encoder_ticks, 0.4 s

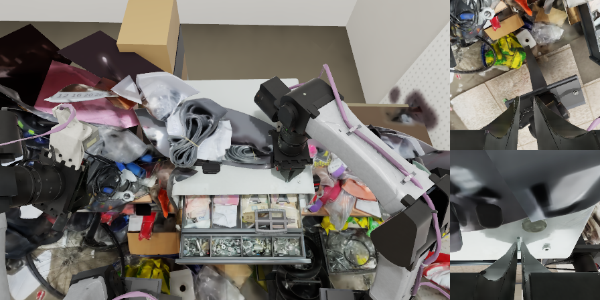R joints 37 115 112 -87 4 33, 273 -93 1316, 4 -6 -100, 8 -99 6, 4. L joints 16 61 84 -91 18 34, 160 322 1423, 43 -20 -88, -37 -93 3, 14. Camera -8 46 1953, 47 2 -88, 5 -100 1
2474,3360,3327,1053,2096,2422,4,2231,2741,3007,1011,2256,2438,14

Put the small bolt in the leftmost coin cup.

2476,3371,3409,990,2095,2423,0,2231,2741,3007,1011,2256,2438,13
